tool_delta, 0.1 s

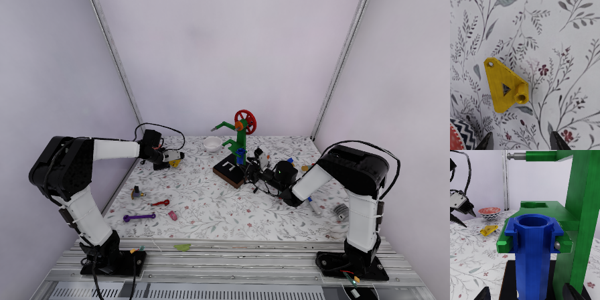R 83 512 529, -73 -1 68, 68 -1 73, 58. L -309 582 611, 12 83 55, 21 52 -83, 46. Camera 666, -1 64 77, 100 2 0

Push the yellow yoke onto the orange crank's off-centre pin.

R500500500500500500501 L506498525501480488499
